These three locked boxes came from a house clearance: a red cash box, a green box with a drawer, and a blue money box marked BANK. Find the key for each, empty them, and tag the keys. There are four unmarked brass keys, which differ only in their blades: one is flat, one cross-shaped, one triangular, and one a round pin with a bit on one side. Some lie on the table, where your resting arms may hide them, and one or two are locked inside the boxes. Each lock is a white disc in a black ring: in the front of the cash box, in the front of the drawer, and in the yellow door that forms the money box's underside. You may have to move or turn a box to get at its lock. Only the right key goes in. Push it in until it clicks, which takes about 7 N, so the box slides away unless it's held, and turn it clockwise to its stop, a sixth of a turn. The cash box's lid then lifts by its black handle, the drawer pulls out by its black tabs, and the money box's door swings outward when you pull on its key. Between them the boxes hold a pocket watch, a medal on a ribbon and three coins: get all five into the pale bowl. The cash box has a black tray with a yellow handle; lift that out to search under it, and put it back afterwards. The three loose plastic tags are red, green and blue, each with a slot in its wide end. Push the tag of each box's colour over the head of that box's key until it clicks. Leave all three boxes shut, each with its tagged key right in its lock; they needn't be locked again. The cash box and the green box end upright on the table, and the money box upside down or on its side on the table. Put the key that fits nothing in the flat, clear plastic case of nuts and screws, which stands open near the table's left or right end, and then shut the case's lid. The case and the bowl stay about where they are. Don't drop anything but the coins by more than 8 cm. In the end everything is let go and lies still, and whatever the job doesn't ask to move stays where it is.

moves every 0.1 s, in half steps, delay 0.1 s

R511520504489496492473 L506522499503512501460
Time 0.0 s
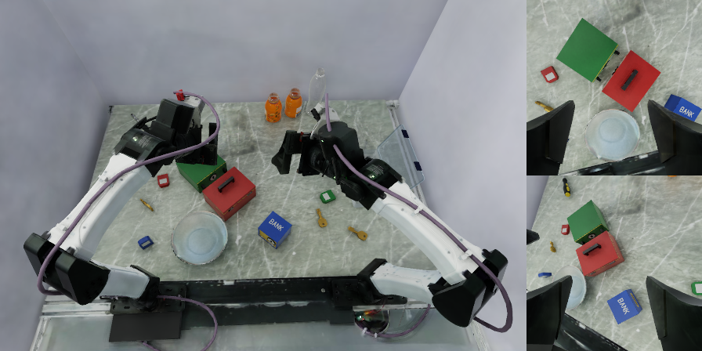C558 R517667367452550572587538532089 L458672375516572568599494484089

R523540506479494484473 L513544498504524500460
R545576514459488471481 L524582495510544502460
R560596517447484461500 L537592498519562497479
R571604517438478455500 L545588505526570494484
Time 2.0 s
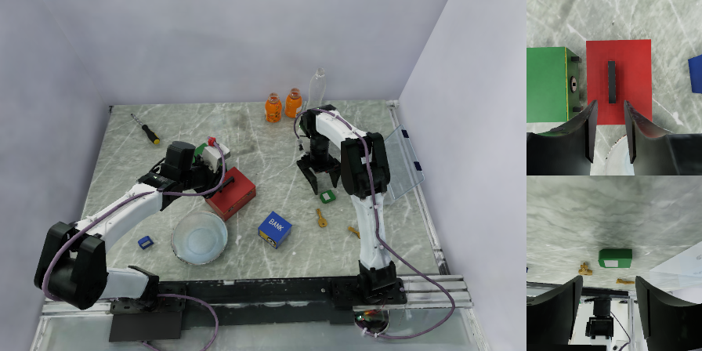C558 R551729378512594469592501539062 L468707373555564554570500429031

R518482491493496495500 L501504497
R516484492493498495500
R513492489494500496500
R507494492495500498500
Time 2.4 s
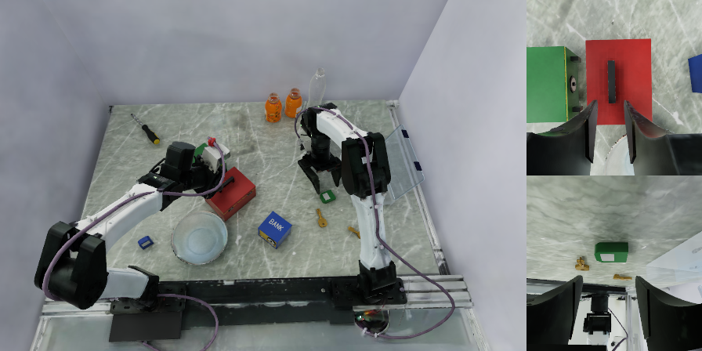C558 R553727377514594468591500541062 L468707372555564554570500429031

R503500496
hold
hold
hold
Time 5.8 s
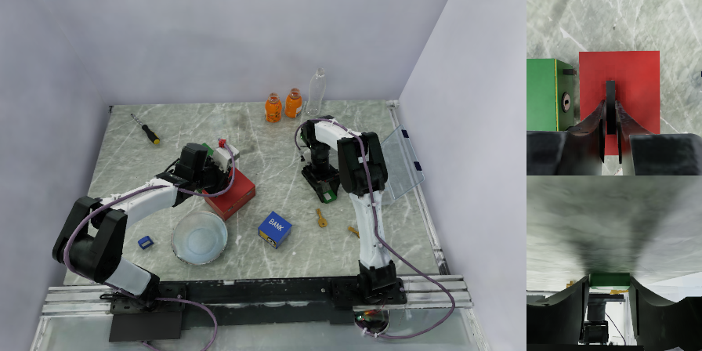C558 R555738374517592464591500542043 L473716378554565554571500429010

R495502509504500503460 L500498500500500500491
R495502509
R495502509
R495502507
R495502507
R495502507
R497502508
R497502508
R496502506
R495502507
R495502507
R496502506
R496502506
R496502506
R496492506 L500492500
R496484506 L500484500
R496460506 L514474511500494500491
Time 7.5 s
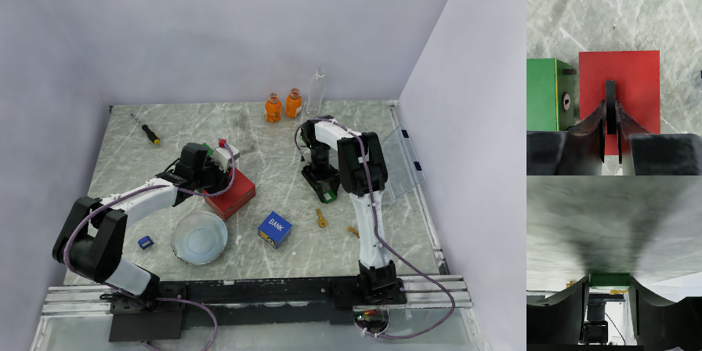C558 R555738374517592464591500542043 L473716378554566553571499429010

R496436506 L529464523500490500491
R492418497512502510490 L556464542504484498491
R493402481514500515490 L574472560505478496491
R488398453524500531490 L579486566503472496491
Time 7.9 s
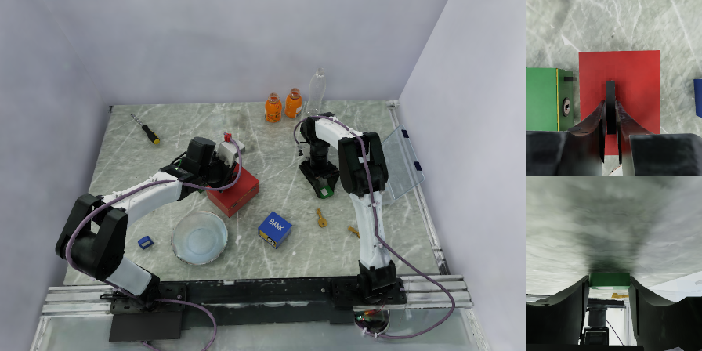C558 R552735379509596474591502541043 L480712381551567555573500432010

R482404435531498545490 L578494568503468496491
R476426434541494556490 L576490572505464496491
R469446451549490563490 L574484573507464496491
R464464471556484564490 L575482575507464496491
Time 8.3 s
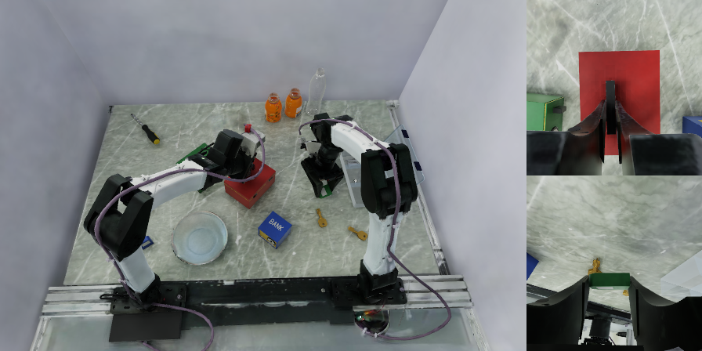C558 R548724372488599493588514545043 L491713388544568558580500440010

R458476483560480564490 L574484573507464496491
R453482494566476561490 L573488571506464495491
R450486502569472559490 L570494570505462497491
R449486514575468557490 L569496568505462497491
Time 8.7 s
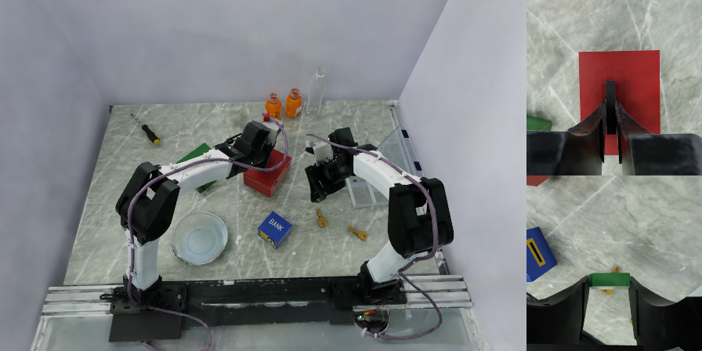C558 R541722368453585524576525560043 L506713399535567565588500452010

R449488523577464553490 L569496568505462497491
R451492531577464547490 L561496561504464498491
R453492536577464543490 L554498556504466498491
R459496538568468534490 L532506542504472500491
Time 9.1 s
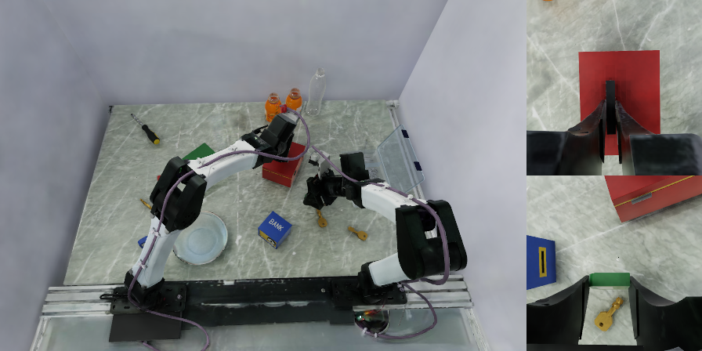C558 R535724370430559540559517579043 L520714409527567569593499464010

R468506538560474526490 L514516529504478503491
R478526528539482516490 L498522519504484503491
R489538519528490511490 L495522518504486503491
R498536510514496506490 L495512518504488500491
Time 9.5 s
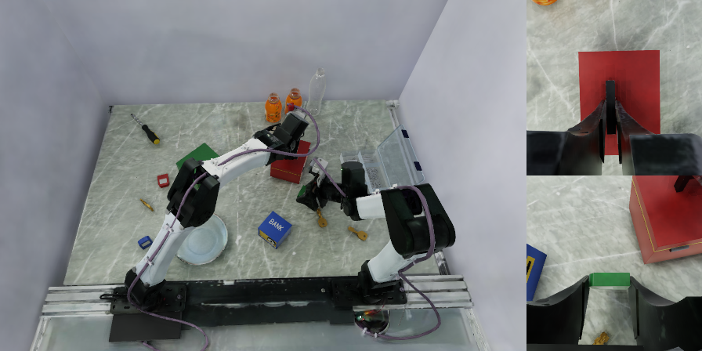C558 R530729374419541543548503588043 L523716411523567571595500470010

R504534503508500503490 L496512515504490500491
R506520499 L495512512504492500491
R508514498 L494512510503494501491
R510514493493502499490 L494512510503494501491
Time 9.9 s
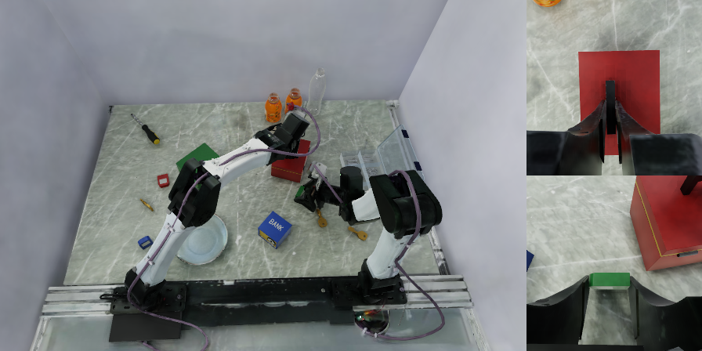C558 R529731376418536545547497588043 L523716412522567571596499471010

R510518488490502498490 L494512510504494503491
R511522486487504497490 L495512509504494503491
R511524486485504496490 L495510507
R511524486485504496490 L495510504
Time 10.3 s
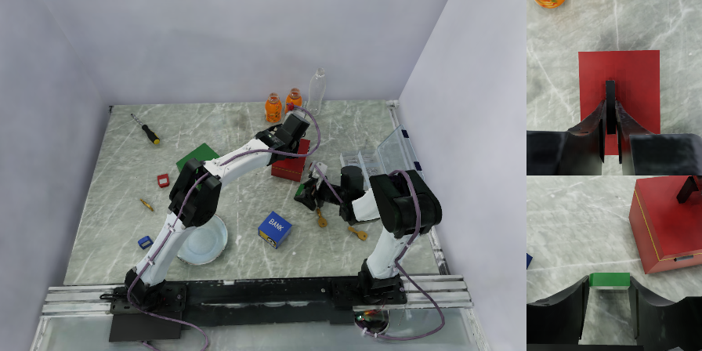C558 R529730376418535545547497588043 L523716412520565573596500473010

R509522487487504497490 L496510502
R506518490490502498490 L498508501
R504512494493502499490 L498508501
R502506499 L497508499
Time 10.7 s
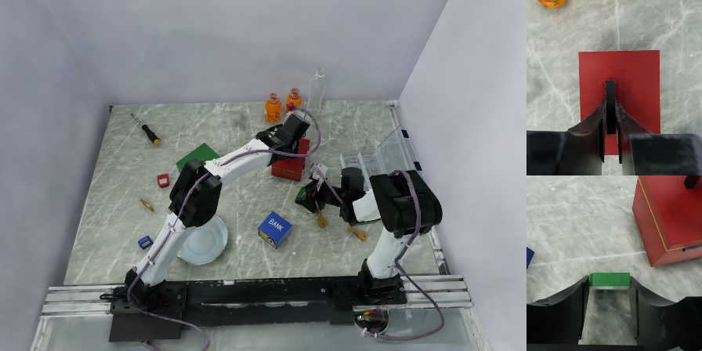C558 R530733375418538544547501588043 L523716412520565573597500474010

L499508498
L499508498
L499508498
L496508497
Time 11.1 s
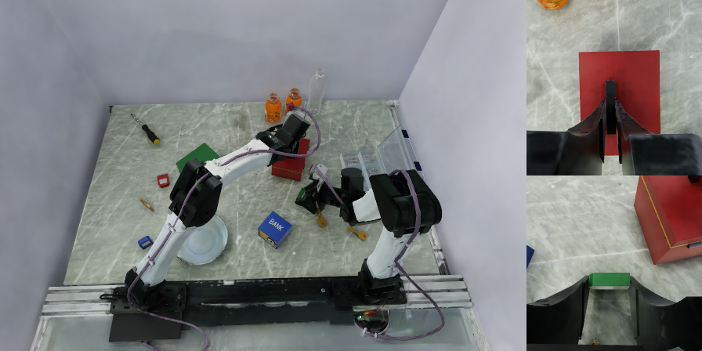C558 R530733375418538544547501588043 L523716413520565574597500474010

L498508496
R501500502500500500520 L498508496498502501521
R501500502500500500520 L498508496498502501521
R501500502500500500519 L498508496498502501519
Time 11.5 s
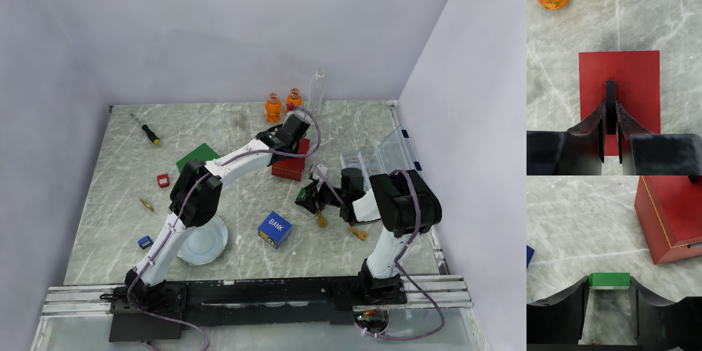C558 R530733374418538543547502588060 L523717413520565574597500474028

R500498504 L497502495
R500496504 L498500492
R500496504 L496500493
R498496505 L496500493
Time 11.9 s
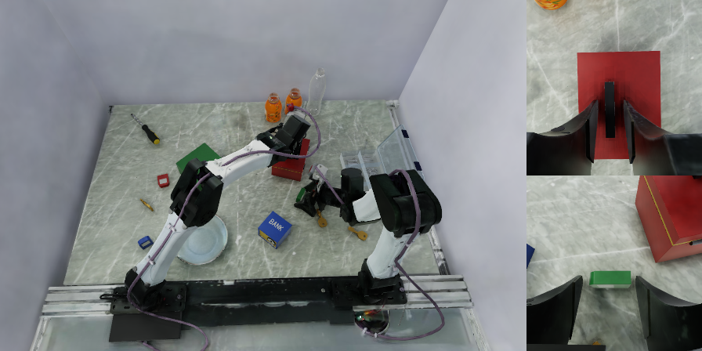C558 R530734374419539543548502588062 L523718413520564574597500474030

R498496505 L496500491
R497496504 L495500489
R497470504 L492478479495502503500
R497444504 L488458470495502503500
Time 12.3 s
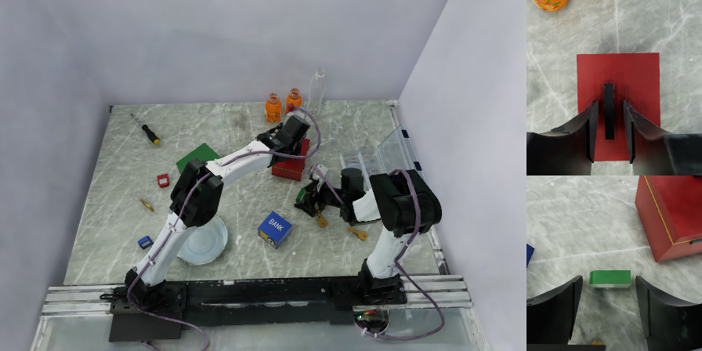C558 R530734374419539543548502588062 L523718413520564575597500474030

R497422504 L471432459492498502500
R498406505504502500500 L457406454490494498500
R500430500499512498500 L427390456484484490500
R501462493490524498500 L400382460478474482500
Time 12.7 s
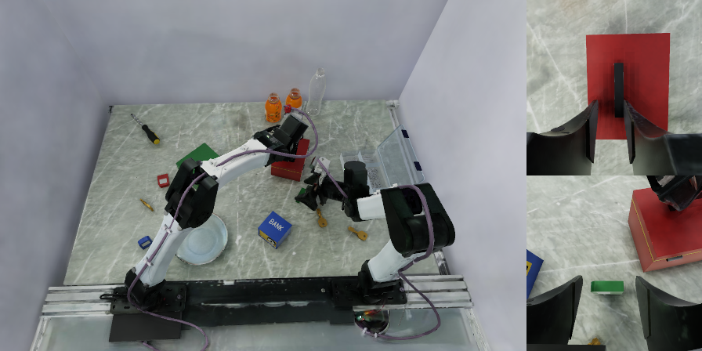C558 R530720376419536546549497587062 L517713407516570569597502475030

R502492490481548498500 L370398457470464479500
R502506490479570497500 L345420462465458479500
R506512490477588498500 L339448459461456479494
R516510501479602499500 L346466449457458481494
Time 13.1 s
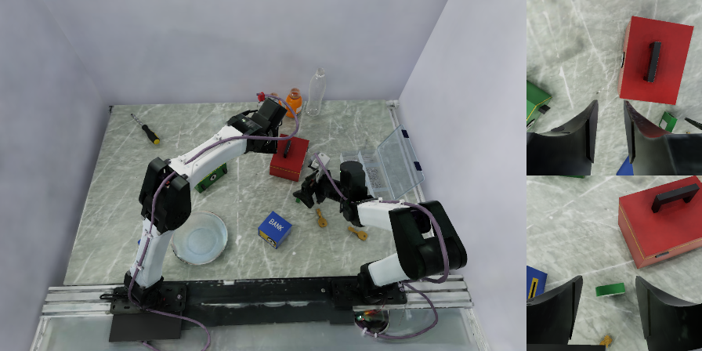C558 R528719375432542560567502574062 L496701402510579561600493493029

R528506511481612498470 L355476445456458479500
R538512510481620498470 L358478443458460478500
R544510512483622497478 L358484443458460478500
R545494520487624497500 L358488443460460477500
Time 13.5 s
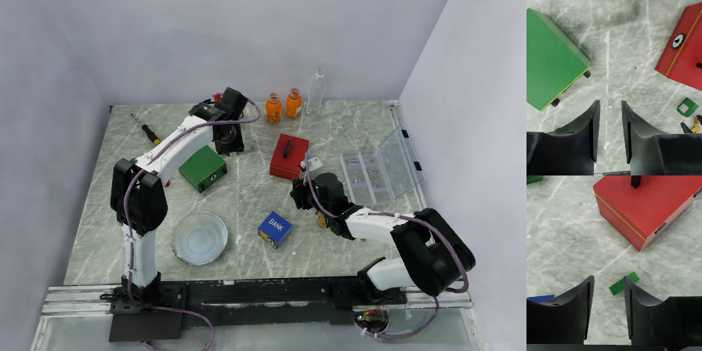C558 R527721373465551579592505538032 L471701394504590543598488516025

R545494520489624496500 L363494443460460477500
R549502509488620493500 L364502442460460477500
R551508495488608490500 L367508443461462479500
R556508486490596489500 L370514444461464479500
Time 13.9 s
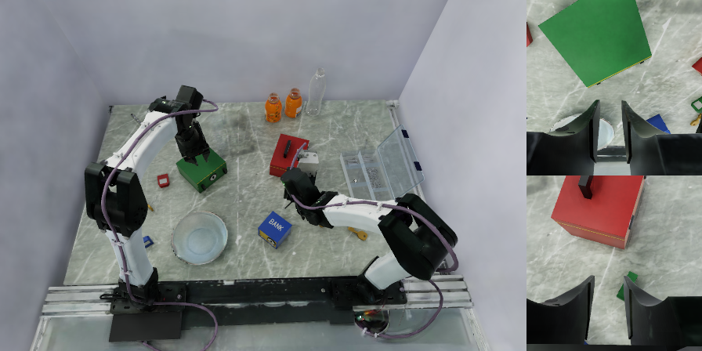C558 R526720379507557582599506487032 L447704387503597524590487541024

R555506480494576487500 L372520445462466481500
R551502477496558487500 L373524446462468481500
R543500479500538487500 L376536447462470481500
R535496481502524486500 L379552448459472480500
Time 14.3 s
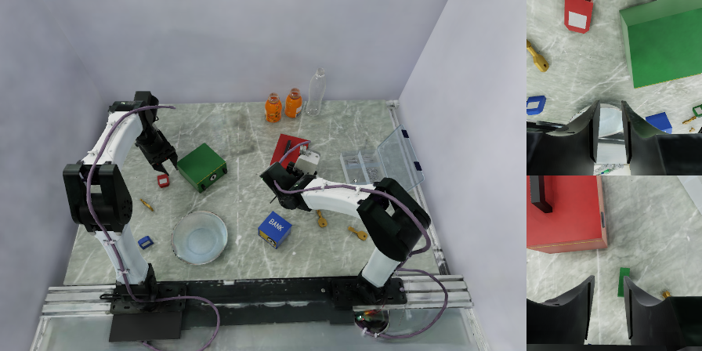C558 R530722378532561572590503457032 L424707381506599509578489561024

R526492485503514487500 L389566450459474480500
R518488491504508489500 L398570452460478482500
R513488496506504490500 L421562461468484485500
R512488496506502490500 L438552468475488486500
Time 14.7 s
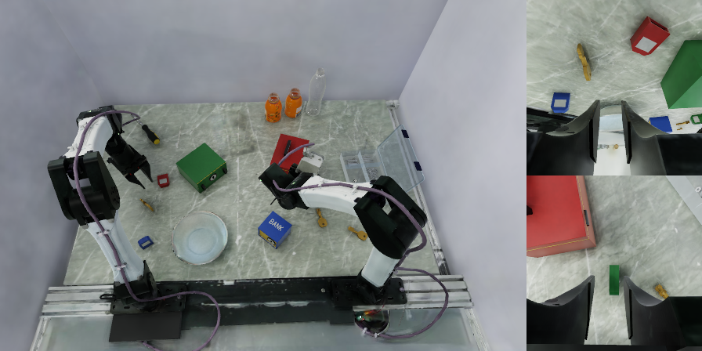C558 R532722376536561570588502453032 L405719374513599492567497575024

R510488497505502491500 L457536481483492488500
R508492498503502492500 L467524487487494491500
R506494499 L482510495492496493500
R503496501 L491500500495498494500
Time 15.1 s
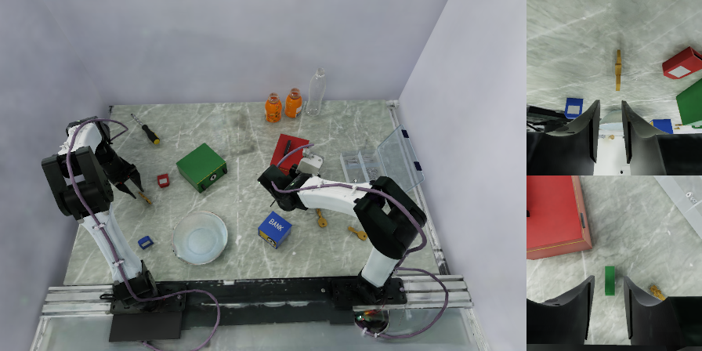C558 R533721376540558571588499452032 L400725371517597485563501578024

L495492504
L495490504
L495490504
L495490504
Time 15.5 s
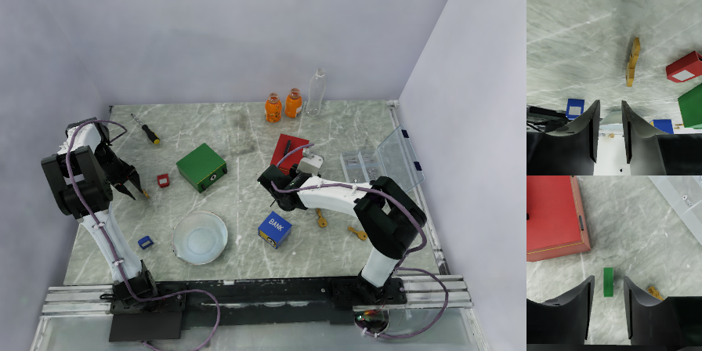C558 R534721376540558571587499452032 L399725371517597484563501577024

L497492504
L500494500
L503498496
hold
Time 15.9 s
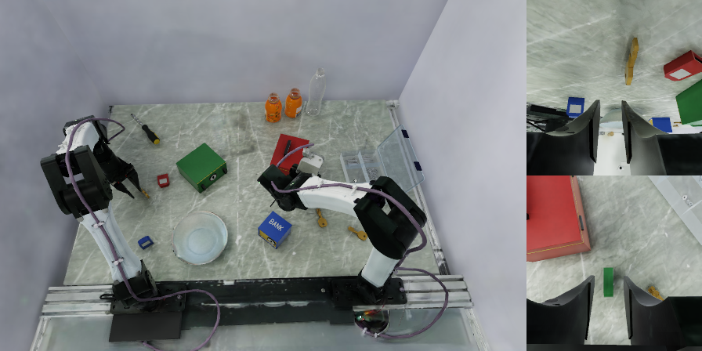C558 R534721376540558571587499452032 L399724371519597484563501578024

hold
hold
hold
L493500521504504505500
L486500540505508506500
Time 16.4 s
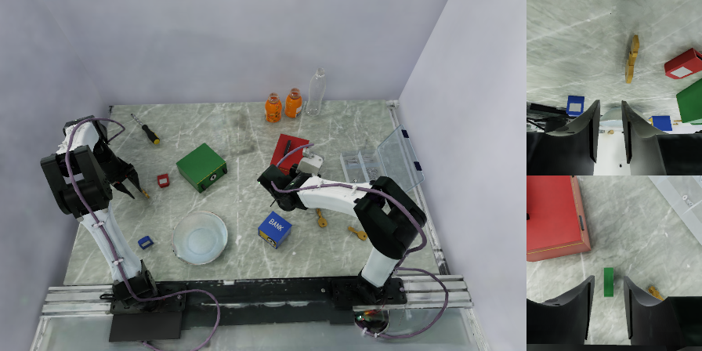C558 R534720376540558571587499452032 L399724371519597483563501578024

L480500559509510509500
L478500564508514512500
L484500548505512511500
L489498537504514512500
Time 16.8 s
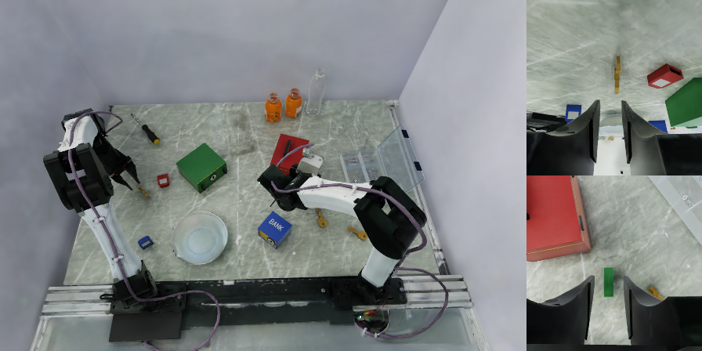C558 R534720376540558571587499452032 L395724382517598489565497576024

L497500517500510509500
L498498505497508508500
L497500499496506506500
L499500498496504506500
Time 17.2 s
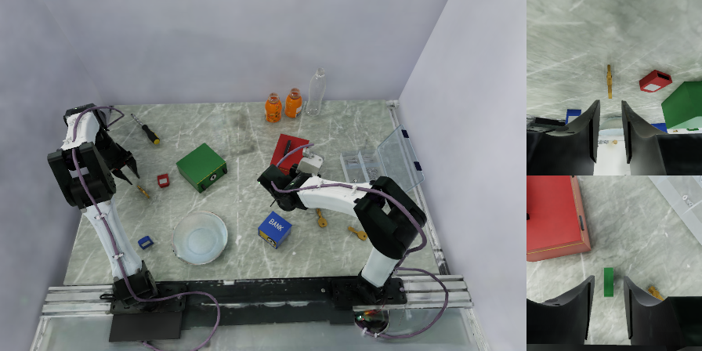C558 R534720376540558571587499452032 L394724384515598489567498574024

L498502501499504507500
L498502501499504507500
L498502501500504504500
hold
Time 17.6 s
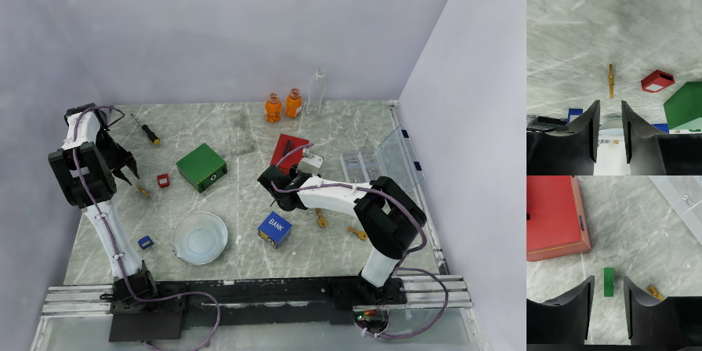C558 R533720376540558571588499452032 L394724384514598488568499573024

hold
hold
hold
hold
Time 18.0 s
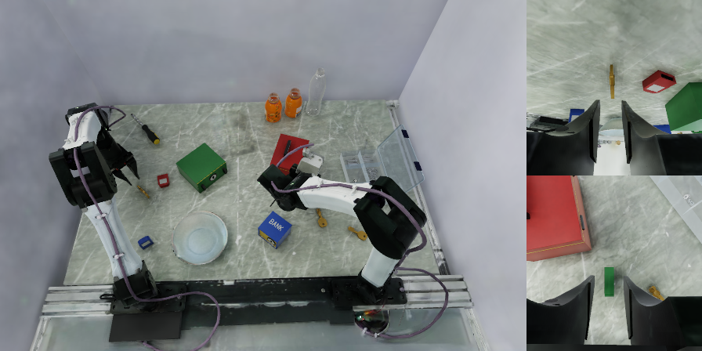C558 R533721376540558571588499452032 L394724383513598488569500573024

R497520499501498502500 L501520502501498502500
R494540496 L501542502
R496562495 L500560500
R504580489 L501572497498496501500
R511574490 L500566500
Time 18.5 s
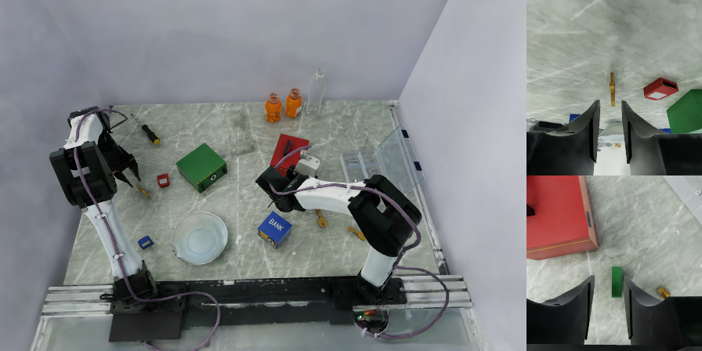C558 R531726377538558572588500453032 L394729383512599488569500572024

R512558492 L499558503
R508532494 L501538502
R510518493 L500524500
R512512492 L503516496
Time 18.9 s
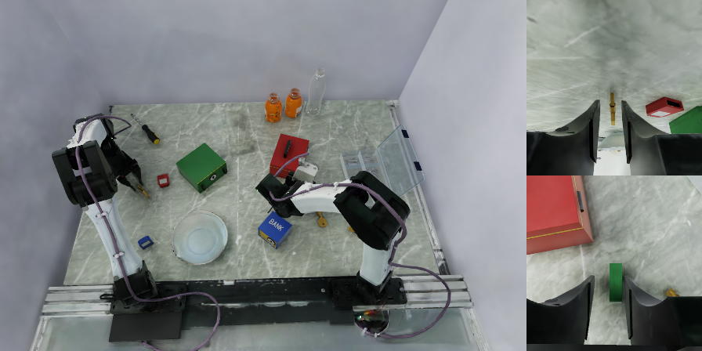C558 R531732377538558572588501453032 L394735384512599489569500572024

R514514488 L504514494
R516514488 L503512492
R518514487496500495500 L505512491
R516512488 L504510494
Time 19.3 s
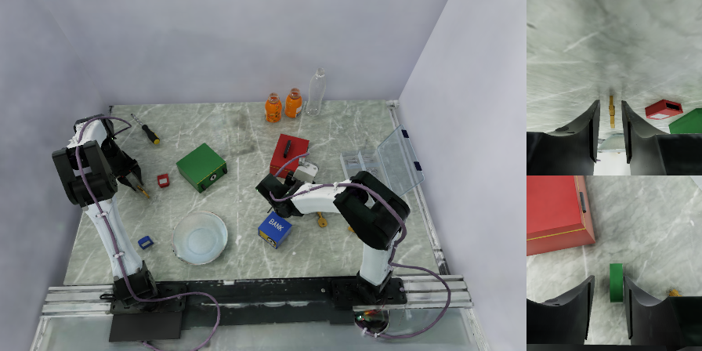C558 R531732377538558572588502453032 L394736384512599489569500572024

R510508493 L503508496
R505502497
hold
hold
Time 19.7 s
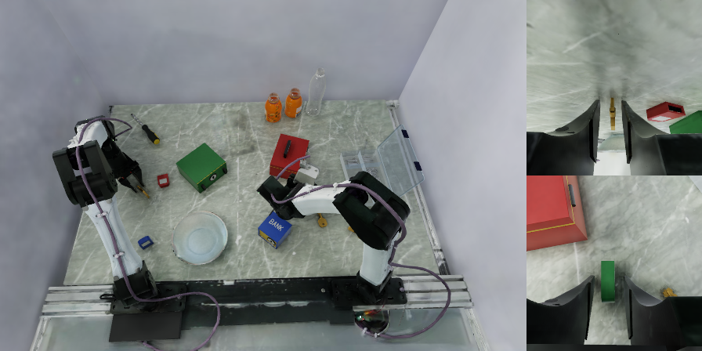C558 R532734375538558571588500453032 L394737383512599488568500573024

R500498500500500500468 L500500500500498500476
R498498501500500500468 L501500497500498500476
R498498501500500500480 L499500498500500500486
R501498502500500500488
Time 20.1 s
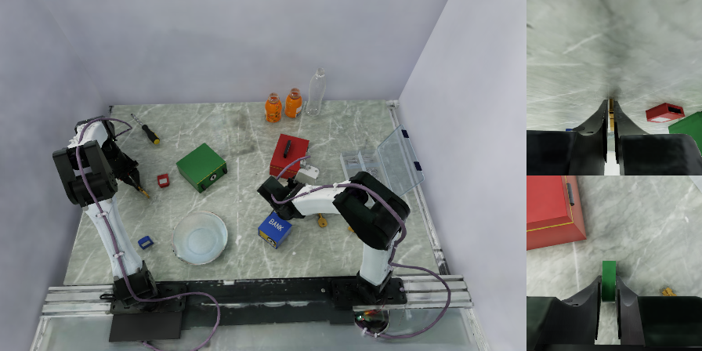C558 R532734375538559571588500453013 L394737383512599488567501574005

R500498500500500500488
R500498500500500500488
R498498501
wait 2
R498490501 L502490499
R500482500 L502482499
R500458500 L502456499
R500436500 L501432497
R487402500503492501490 L512396496
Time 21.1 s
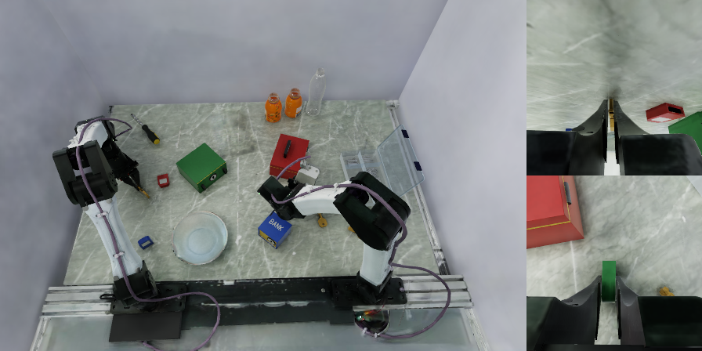C558 R534733374539559570588497453014 L394736383513598487567501574005

R474378502504484505490 L521362503
R454370489501464502490 L557344503508500503496
R438374475497444499490 L593338499509498505496
R417394463496424495490 L629352490509498505496
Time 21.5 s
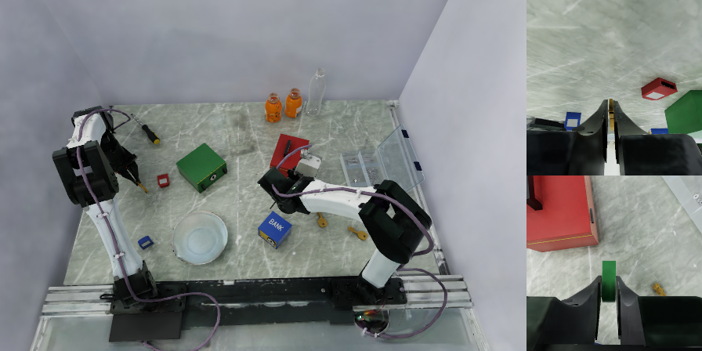C558 R530718374531559575592501460014 L398725383512598486568502573005

R404412458495412494490 L648370488507496505496
R395440458496406495490 L654402487507494505496
R388462459496402497490 L656426481504490505496
R384492459497400499490 L655454480502488504496
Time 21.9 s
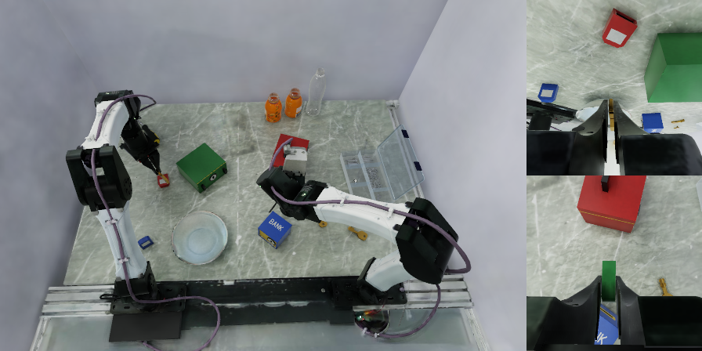C558 R516705367497561579600499504014 L423710383507599490571502570005

R382514455497398499490 L654470482502486504496
R383538457499400503490 L651490486504484505496
R384548459501404506490 L649504491508484503496
R396558466502418508490 L635520498513484503496
